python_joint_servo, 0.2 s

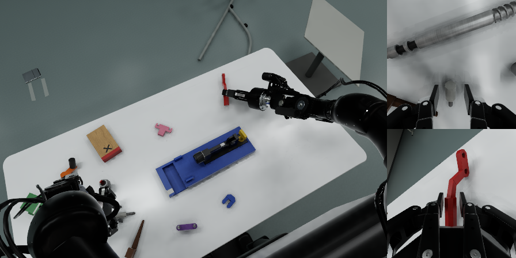R joints 62 -11 -39 31 -7 -3 26, 577 -203 31, 78 38 -50, -6 -75 -66, 29. L joints -94 18 83 -66 -70 -32 28, 347 320 22, -5 -17 -98, 96 -28 0, 41. Camera 136 167 847, 40 -20 -89, -45 -89 0
right.servo_j([1.077, -0.190, -0.680, 0.540, -0.125, -0.051, 0.456])
right.gripper.move(0.029)
left.servo_j([-1.634, 0.320, 1.450, -1.146, -1.228, -0.555, 0.488])
left.gripper.move(0.041)

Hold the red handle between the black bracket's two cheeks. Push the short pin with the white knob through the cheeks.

right.servo_j([1.066, -0.170, -0.677, 0.501, -0.122, -0.032, 0.453])
right.gripper.move(0.030)
left.servo_j([-1.621, 0.314, 1.452, -1.138, -1.231, -0.556, 0.485])
left.gripper.move(0.042)
